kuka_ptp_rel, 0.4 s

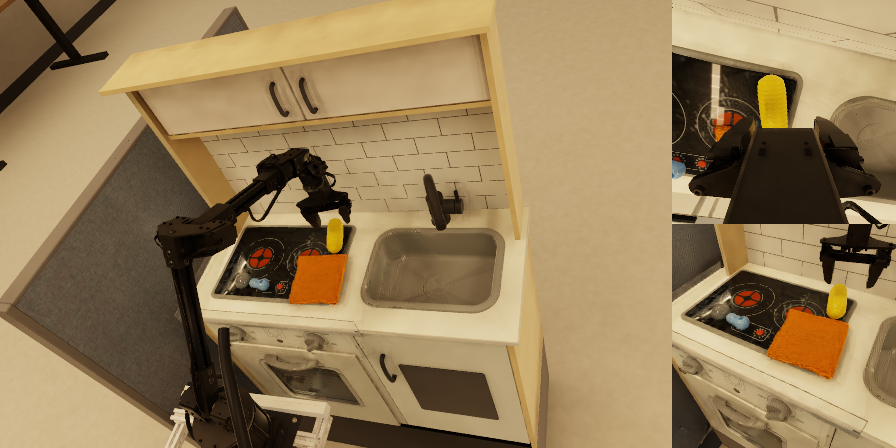R joints -8 30 -11 2 67 -20, 400 -56 72, 4 0 -100, 19 -98 1, 56. Camera -212 -495 748, 60 43 -68, 26 -90 -34

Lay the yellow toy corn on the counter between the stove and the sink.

PTP_REL {A1 0.22, A2 3.19, A3 3.34, A4 0.15, A5 -6.59, A6 0.02}
GRIP(56.0)
